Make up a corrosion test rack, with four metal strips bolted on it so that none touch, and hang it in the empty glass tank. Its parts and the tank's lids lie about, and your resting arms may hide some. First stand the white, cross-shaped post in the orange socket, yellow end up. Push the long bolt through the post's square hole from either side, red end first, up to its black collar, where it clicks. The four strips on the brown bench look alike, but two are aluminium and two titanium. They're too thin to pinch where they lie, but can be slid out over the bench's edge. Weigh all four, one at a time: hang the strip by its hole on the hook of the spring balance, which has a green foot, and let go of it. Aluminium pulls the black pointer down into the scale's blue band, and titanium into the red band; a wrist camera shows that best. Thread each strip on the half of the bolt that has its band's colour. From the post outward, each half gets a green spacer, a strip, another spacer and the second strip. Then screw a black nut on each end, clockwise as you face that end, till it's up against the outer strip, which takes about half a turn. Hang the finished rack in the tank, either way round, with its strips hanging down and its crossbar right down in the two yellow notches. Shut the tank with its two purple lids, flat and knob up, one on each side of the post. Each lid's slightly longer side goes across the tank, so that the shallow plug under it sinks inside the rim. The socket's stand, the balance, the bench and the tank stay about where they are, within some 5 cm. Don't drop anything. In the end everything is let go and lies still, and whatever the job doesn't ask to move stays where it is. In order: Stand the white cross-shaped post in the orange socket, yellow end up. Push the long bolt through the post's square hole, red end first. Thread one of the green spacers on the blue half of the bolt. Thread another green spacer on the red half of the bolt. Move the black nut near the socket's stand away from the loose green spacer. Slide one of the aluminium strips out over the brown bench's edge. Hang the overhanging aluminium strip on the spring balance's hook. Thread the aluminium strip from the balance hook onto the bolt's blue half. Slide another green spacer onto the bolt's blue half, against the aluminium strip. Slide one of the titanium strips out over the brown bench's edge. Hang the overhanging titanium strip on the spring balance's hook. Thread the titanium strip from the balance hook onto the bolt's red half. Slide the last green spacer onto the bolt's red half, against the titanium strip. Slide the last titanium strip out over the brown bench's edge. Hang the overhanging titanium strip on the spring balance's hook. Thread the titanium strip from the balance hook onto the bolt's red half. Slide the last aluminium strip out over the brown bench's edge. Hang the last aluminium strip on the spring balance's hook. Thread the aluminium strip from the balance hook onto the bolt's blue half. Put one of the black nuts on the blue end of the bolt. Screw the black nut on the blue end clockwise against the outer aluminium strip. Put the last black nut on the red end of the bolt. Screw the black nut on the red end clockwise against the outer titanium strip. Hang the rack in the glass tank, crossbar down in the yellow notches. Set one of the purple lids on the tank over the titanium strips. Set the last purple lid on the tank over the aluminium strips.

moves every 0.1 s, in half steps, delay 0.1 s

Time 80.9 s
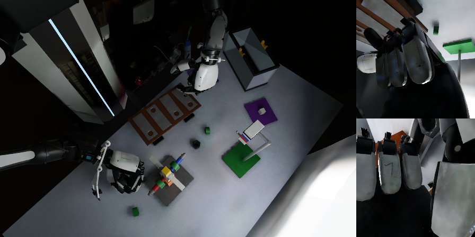C569 R457699262504594467400502493027 L502676353407534490531564430043

R483528511498490504490
R485532511498492504490
R488532509
R494530504
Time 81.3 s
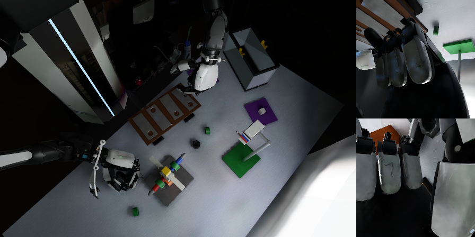C569 R454703264504594466401499487027 L502676353407534490531564430043

R498526502
R498522502
R498518504
R498518502
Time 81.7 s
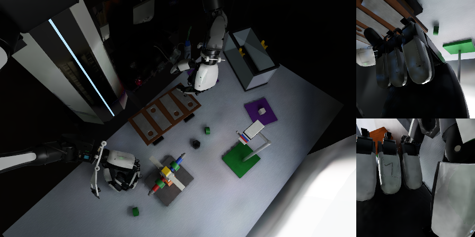C569 R454707264503594466401499487027 L502676353407534490531564430043

R498518502
R498516502
R498510502
R498506502
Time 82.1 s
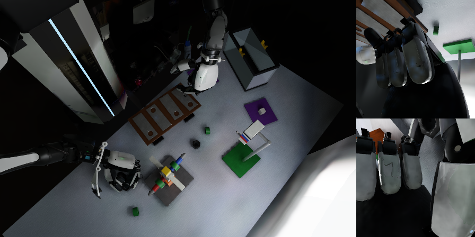C569 R454709264503594466401499487027 L502676353407534490531564430043

R498504500
hold
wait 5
R500500500500500500523 L485504475494488494500
R500500500500500500523 L467508450489478491500
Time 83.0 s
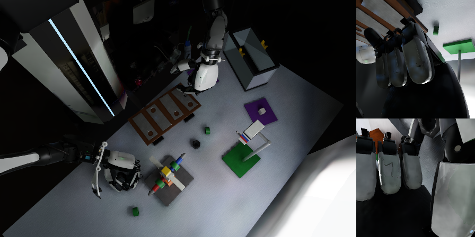C569 R454710264503594467401499487027 L502676352407535488533563430043

R500500500500500500519 L462506458492480494500
R500500500500500500511 L455504454492480494500
R500500500500500500508 L455508444491472490500
R500500500500500500506 L462506460494482494500
